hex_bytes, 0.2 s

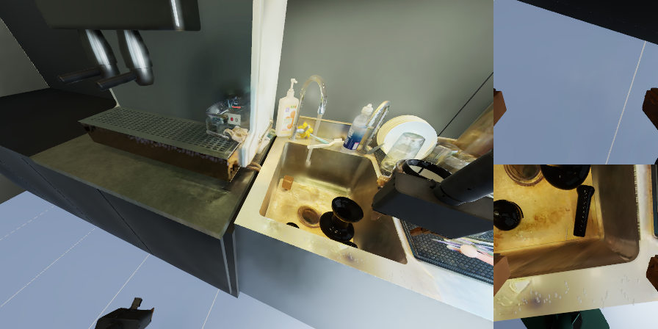R 363 351 211, 13 97 22, 86 0 -50, 72. L -422 896 135, 0 90 44, 100 3 -5, 72. Base. Head 0 38. Camera 455, 1 63 78, 100 -1 0

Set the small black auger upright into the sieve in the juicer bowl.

80080080080080080000080080080080080080000087682B830800800
